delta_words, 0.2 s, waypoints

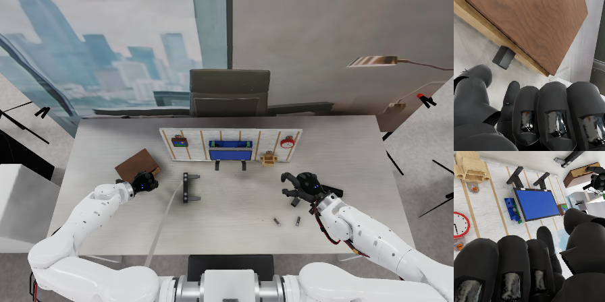R 193 954 341, -85 52 4, 4 14 -99, 23, tips -18 -132 192, -8 -160 191, -19 -118 105, -9 -115 98, 5 -116 88. L -385 1183 437, -20 94 27, 79 -1 62, 27, tips -19 137 200, -13 167 192, -13 122 113, 1 121 103, 13 122 91. Camera 1233, -1 89 45, 100 2 0

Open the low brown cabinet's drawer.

R down 1 tipaway 0 open 2t501499500i501501499 L left 2 down 6 near 2 tipaway 0 open 2t501501500i501499499r500500500l500500500
